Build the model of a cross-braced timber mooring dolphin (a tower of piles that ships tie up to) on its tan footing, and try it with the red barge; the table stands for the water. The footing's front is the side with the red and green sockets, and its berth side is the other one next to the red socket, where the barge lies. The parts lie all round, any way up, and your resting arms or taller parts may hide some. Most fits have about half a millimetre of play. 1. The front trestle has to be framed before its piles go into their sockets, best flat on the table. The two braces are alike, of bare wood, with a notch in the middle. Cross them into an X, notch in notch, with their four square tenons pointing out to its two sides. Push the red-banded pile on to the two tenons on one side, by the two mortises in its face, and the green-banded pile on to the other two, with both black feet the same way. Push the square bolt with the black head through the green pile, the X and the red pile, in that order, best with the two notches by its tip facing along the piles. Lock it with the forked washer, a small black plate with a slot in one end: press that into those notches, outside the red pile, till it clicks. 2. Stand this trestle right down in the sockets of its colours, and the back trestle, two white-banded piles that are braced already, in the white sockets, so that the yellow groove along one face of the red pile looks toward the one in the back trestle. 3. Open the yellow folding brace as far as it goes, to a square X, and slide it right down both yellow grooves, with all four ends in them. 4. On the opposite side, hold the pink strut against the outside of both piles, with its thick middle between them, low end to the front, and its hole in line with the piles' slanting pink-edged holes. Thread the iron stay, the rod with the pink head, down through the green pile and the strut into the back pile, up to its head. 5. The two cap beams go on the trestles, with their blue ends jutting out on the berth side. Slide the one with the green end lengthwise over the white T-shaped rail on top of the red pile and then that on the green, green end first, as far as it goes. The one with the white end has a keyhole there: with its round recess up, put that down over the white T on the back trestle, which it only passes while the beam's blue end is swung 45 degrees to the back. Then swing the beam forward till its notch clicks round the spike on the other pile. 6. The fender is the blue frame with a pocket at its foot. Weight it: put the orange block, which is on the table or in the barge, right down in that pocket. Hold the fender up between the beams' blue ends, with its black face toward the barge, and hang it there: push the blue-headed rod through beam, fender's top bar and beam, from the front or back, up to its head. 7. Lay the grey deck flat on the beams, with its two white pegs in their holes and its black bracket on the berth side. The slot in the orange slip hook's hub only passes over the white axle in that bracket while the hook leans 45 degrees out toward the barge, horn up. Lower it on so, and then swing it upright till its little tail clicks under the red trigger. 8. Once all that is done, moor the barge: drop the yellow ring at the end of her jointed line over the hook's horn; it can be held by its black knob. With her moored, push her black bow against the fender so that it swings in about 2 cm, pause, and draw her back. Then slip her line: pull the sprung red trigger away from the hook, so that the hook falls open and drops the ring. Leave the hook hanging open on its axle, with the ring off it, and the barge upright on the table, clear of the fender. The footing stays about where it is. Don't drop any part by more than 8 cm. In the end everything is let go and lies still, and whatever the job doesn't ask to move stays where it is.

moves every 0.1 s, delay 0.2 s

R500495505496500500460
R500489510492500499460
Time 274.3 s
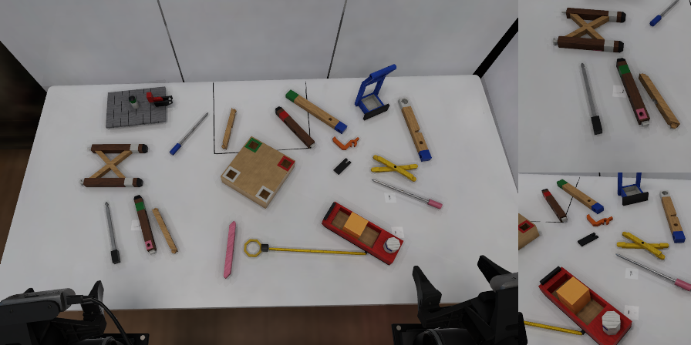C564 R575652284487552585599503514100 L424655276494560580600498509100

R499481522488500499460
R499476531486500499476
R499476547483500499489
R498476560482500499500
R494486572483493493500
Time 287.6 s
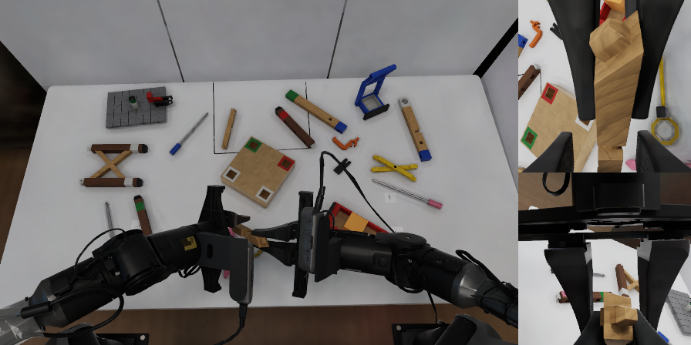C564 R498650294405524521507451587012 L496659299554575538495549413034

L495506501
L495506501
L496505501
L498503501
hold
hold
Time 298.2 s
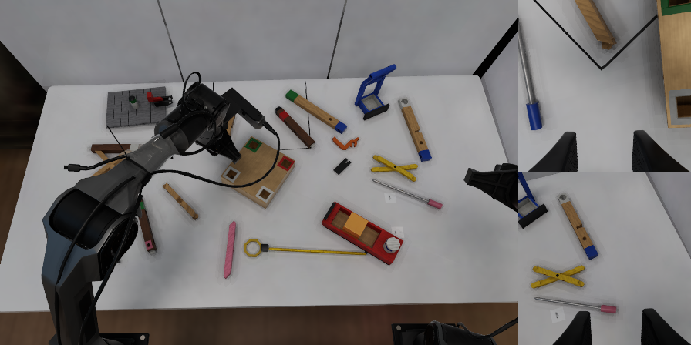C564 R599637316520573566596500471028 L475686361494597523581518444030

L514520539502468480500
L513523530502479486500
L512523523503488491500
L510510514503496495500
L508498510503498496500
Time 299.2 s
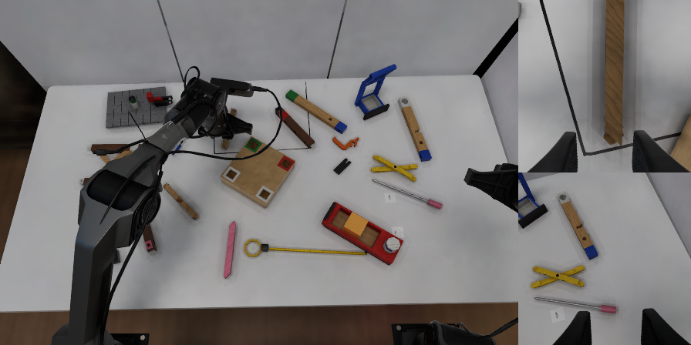C564 R599637316520573566596500471028 L477702374504597523598500482030

L503491503
L501494502
L500497501
hold
hold
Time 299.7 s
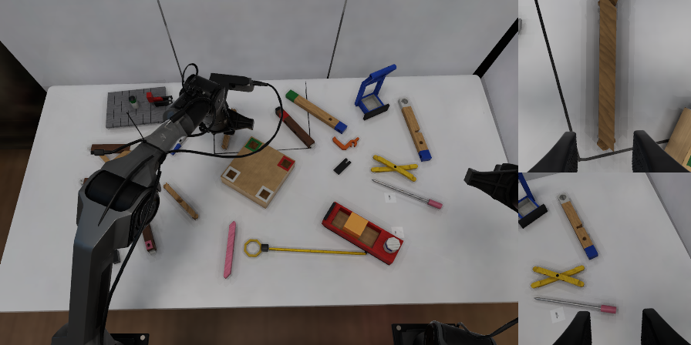C564 R599637316520573566596500471028 L478699376507597525598498483030

hold
L501511503500501501511
L502520506500501501511
L502520506500501501506
L501522506
L501521506
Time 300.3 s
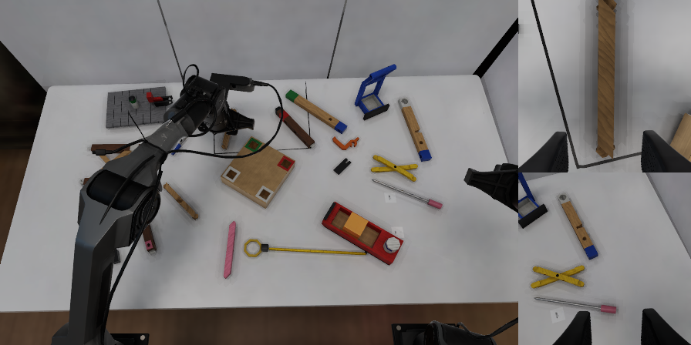C564 R599637316520573566596500471028 L479703377507596526598498482041

L501519507500501502500
L501517506
L500512504
L500510503
L500511503
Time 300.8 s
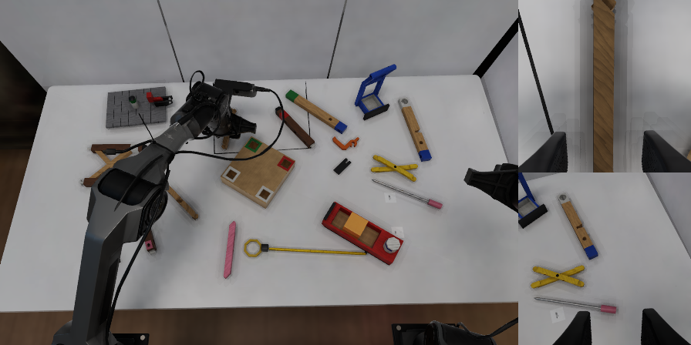C564 R599637316520573566596500471028 L480709378507597525598498482041

L500512504
L499513504
L499513503
L499510503
L499507502
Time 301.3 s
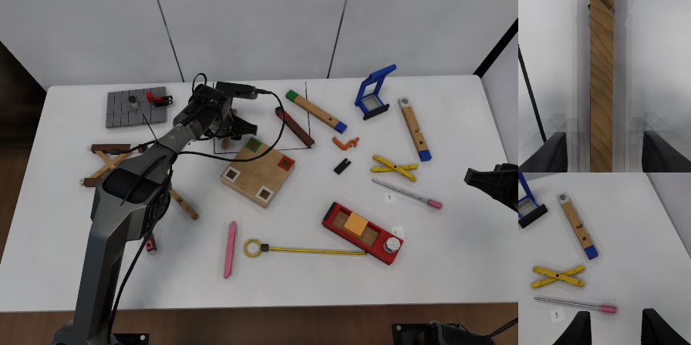C564 R599637316520573566596500471028 L480712379507597525598498482041

L498504502
L498503502
L498504502
L498504502
L498503501
L499502500
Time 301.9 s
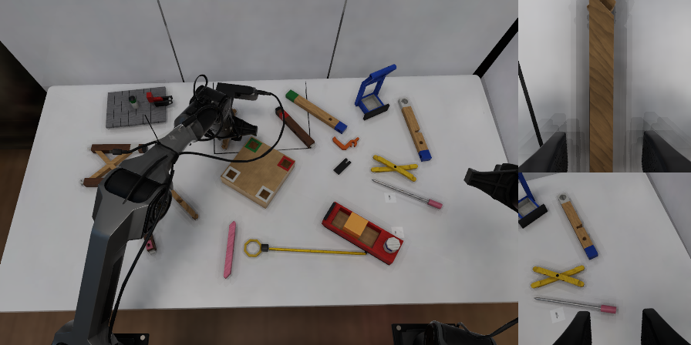C564 R599637316520573566596500471028 L480713379506597525598498482041

hold
hold
L500500500500500500460
L500500500500500500460
L500500500500500500473
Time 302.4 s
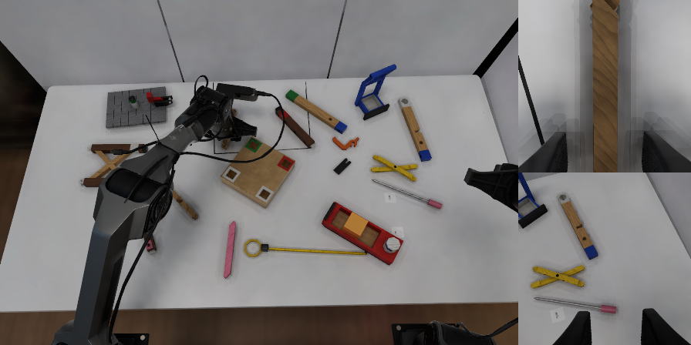C564 R599637316520573566596500471028 L480713380506597525598499481034

L500500500500500500489
L500500500500500500489
L500500500500500500489
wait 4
L500493500
L501486499
L501480498
L500476497
L496472490497503500490
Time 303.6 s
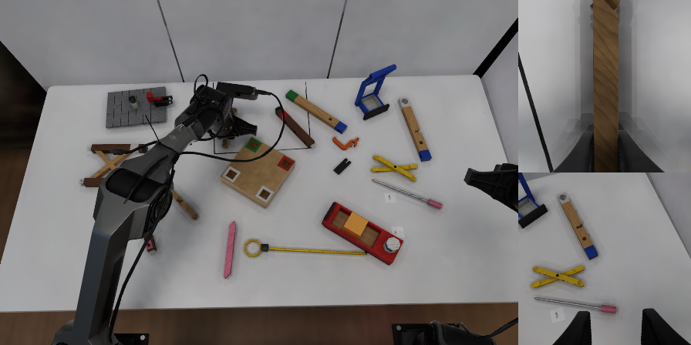C564 R599637316520573566596500471028 L480712380505597525598499482012

L492471483496506500490
L484471473495511501490
L478474463494514501490
L468478452494517500490
L463481445495520499490
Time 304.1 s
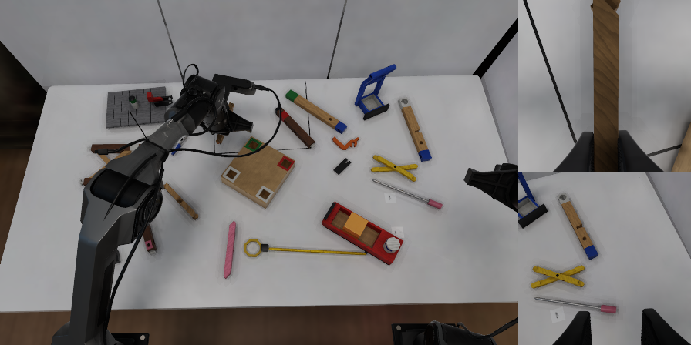C564 R599637316520573566596500471028 L476700374506597522596500471012

L461488439497521498490
L461494435499522497490
L464504434501521497490
L466512434502520497490
L471521444504516497490
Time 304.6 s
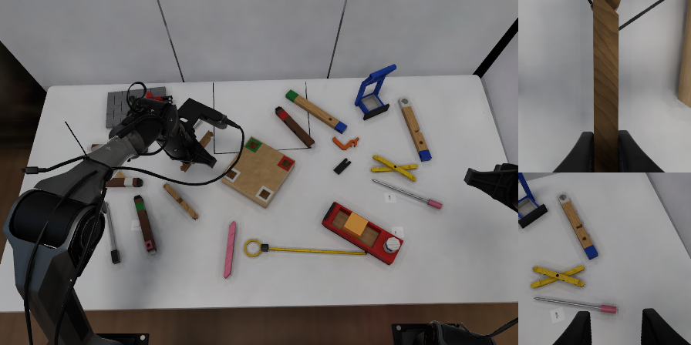C564 R599637316520573566596500471028 L459695348513598514583497444012

L475526452505513497490
L484531471505508498490
L492533485504504499490
L498522495
L500513496
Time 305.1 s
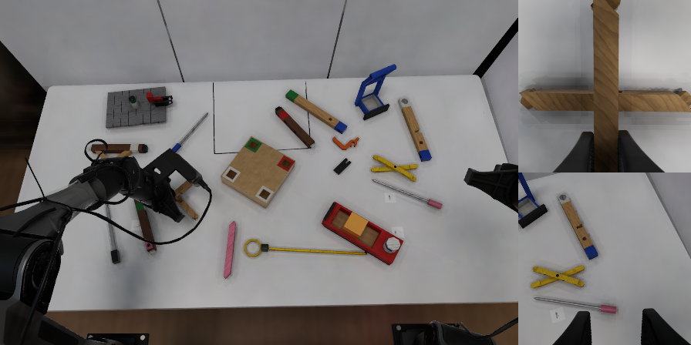C564 R599637316520573566596500471028 L450705331517597517571500429012

L500506495
L500504494
L500504493497499499490
L500504493497499499490
L500504494
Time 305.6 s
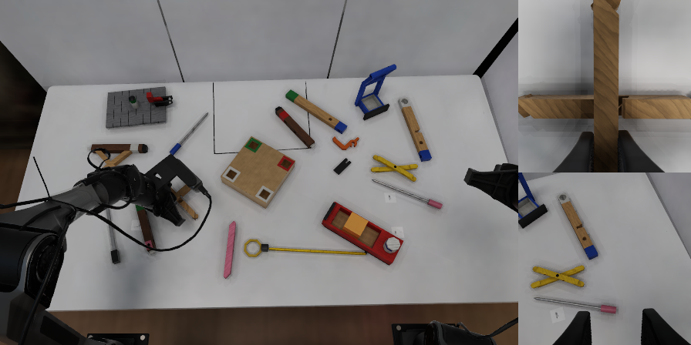C564 R599637316520573566596500471028 L450708332518597519571501429012

L500503495
L500502496
L500501498
hold
hold
